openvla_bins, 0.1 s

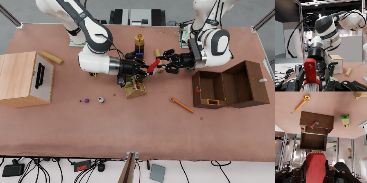R 69 -116 663, 93 5 36, -9 -92 37, 39. L 105 -148 612, -100 8 -5, -9 -93 37, 46. Camera 936, 0 -32 -95

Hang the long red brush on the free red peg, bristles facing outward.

128 128 128 128 128 128 0 128 128 128 128 128 128 131
